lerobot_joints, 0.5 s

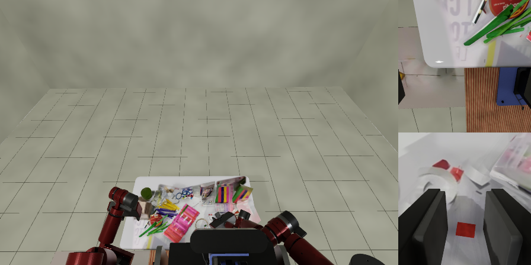R joints 158 -118 -107 36 -33 -8 36, 443 -46 22, 56 35 -76, 53 -85 0, 22. L joints -101 -84 108 -114 -11 122 -21, 367 437 234, 1 -1 -100, -3 -100 1, 78. Camera -88 56 1360, 70 0 -71, -1 -100 -1
{"right_j1.pos": 157.7, "right_j2.pos": -117.8, "right_j3.pos": -107.2, "right_j4.pos": 36.1, "right_j5.pos": -33.1, "right_j6.pos": -8.2, "right_j7.pos": 36.4, "right_grip.pos": 29, "left_j1.pos": -101.2, "left_j2.pos": -84.2, "left_j3.pos": 108.4, "left_j4.pos": -114.0, "left_j5.pos": -11.4, "left_j6.pos": 121.8, "left_j7.pos": -21.4, "left_grip.pos": 99}

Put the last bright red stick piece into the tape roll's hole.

{"right_j1.pos": 157.8, "right_j2.pos": -117.8, "right_j3.pos": -107.3, "right_j4.pos": 36.4, "right_j5.pos": -32.9, "right_j6.pos": -8.4, "right_j7.pos": 36.4, "right_grip.pos": 28, "left_j1.pos": -101.2, "left_j2.pos": -84.2, "left_j3.pos": 108.4, "left_j4.pos": -114.0, "left_j5.pos": -11.4, "left_j6.pos": 121.8, "left_j7.pos": -21.4, "left_grip.pos": 99}
